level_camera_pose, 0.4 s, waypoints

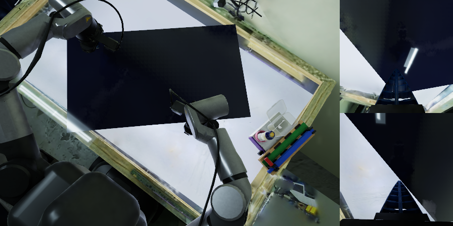R 135 906 140, 0 100 0, 51 0 86, 0. L -282 869 473, 2 99 11, -36 11 -93, 0. Camera 927, 4 98 20, 100 -4 0
R534727285500600500551500586000 L430717368502599511464511407000

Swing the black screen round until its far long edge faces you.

R538727289500600501552499585000
